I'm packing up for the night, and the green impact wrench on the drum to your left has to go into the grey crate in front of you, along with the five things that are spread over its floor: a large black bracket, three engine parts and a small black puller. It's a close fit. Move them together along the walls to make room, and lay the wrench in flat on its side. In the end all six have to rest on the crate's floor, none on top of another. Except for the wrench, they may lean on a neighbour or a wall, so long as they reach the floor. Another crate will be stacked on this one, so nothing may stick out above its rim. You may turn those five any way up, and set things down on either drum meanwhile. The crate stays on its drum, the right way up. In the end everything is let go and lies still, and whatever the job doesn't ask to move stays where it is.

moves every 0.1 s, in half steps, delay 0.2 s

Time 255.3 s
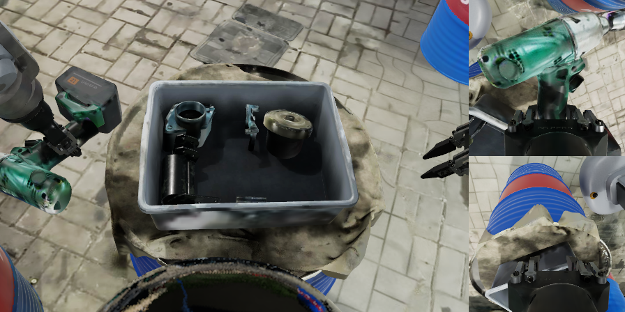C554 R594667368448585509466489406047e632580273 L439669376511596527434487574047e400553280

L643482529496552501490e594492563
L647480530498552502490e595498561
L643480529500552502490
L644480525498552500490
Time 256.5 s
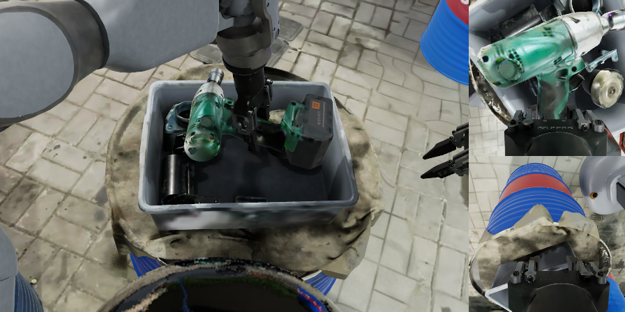C554 R594667368448585509466489406047e632580273 L521665380519598493544498590047e450565317

L508516502497498493490
L501500506
L500496502e487508505
L500494502e487508505
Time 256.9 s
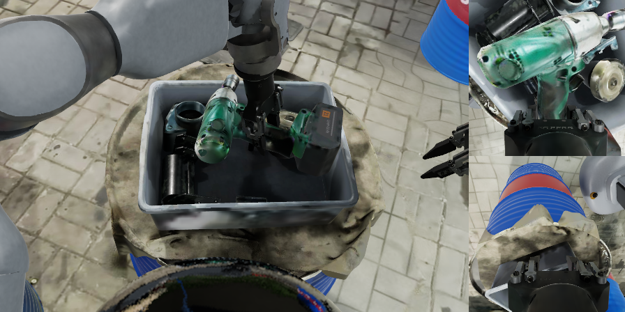C554 R594667368448585509466489406047e632580273 L525670381520598491549498587047e450573323

L502492500
L502490500
L502490502
L502490502
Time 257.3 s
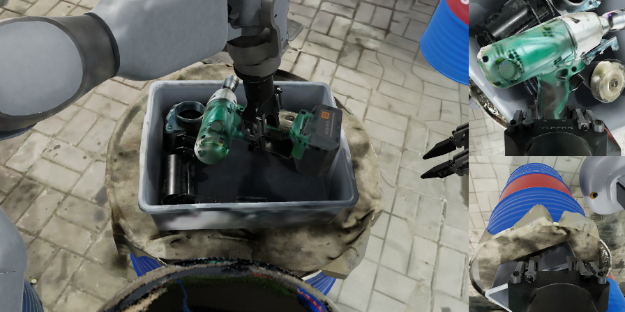C554 R594667368448585509466489406047e632580273 L524670381520598491549498587047e449574323

L502490502
L502490502
L502490502
L500492502
L500494502
L500496502
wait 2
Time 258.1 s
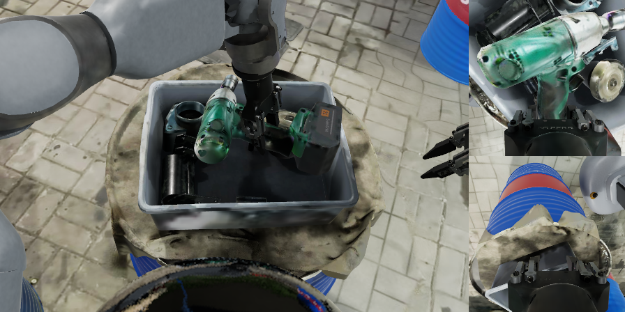C554 R594667368448585509466489406047e632580273 L524669381521597491548498588047e448575324

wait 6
L502508500
L502518502498500498490
L502542502
L502562502497500497490e488548526
L498574500e485556527
L501578496
L505576495
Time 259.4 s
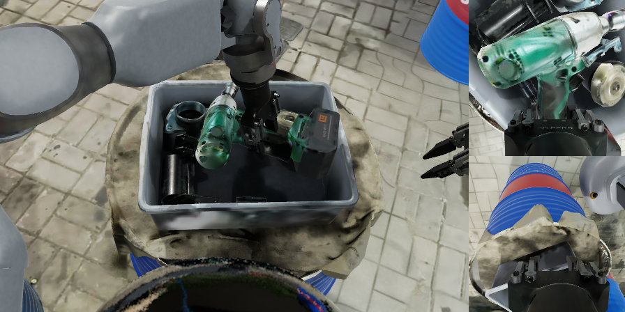C554 R594667368448585509466489406047e632580273 L524680383523597489548498588047e447580327

L504578493
L498574491
L498568491e492552519
L502552492e488550516
